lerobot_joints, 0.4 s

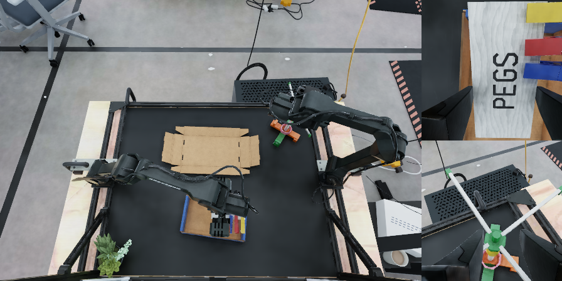R joints -23 80 77 -87 48 90, 205 -308 249, 68 -30 -67, -40 -92 0, 31. L joints -17 133 125 -68 -2 -14, -144 -28 113, -4 -24 -97, -100 6 2, 54. Camera -294 19 1025, 42 0 -91, 1 -100 0
{"right_j1.pos": -23.1, "right_j2.pos": 80.0, "right_j3.pos": 76.8, "right_j4.pos": -87.2, "right_j5.pos": 48.1, "right_j6.pos": 90.0, "right_grip.pos": 39, "left_j1.pos": -17.0, "left_j2.pos": 133.0, "left_j3.pos": 125.0, "left_j4.pos": -68.2, "left_j5.pos": -2.5, "left_j6.pos": -13.6, "left_grip.pos": 67}

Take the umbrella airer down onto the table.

{"right_j1.pos": -23.1, "right_j2.pos": 80.0, "right_j3.pos": 76.8, "right_j4.pos": -87.2, "right_j5.pos": 48.1, "right_j6.pos": 90.0, "right_grip.pos": 40, "left_j1.pos": -17.9, "left_j2.pos": 134.3, "left_j3.pos": 128.0, "left_j4.pos": -71.7, "left_j5.pos": -2.8, "left_j6.pos": -10.6, "left_grip.pos": 15}
